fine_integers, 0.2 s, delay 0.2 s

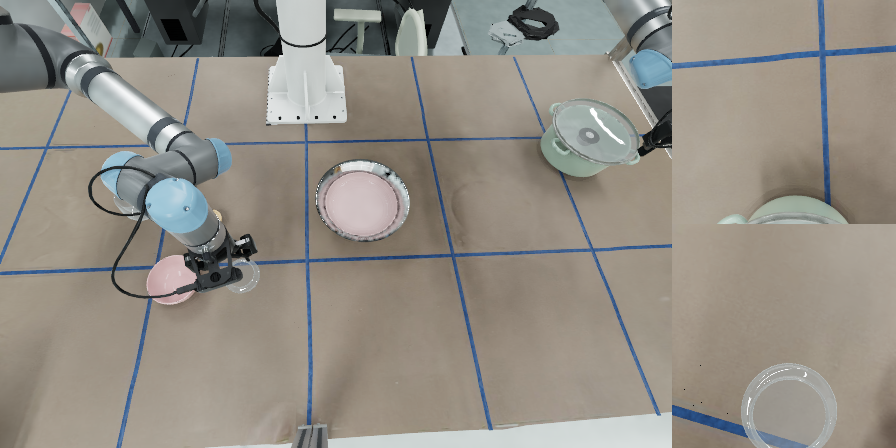R 622 -190 79, 0 -1 -100, 29 -96 1, 80. L 446 834 234, -6 9 -99, -6 -99 -9, 87. Camera 857 24 807, -41 6 -91, 6 100 3
62158,-18989,7923,31012,4628,-53,8017,44647,83414,23353,-30476,866,910,8719

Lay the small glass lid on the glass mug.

63657,-17759,2963,31014,4672,-59,8039,44647,83414,23355,-30476,866,909,8710
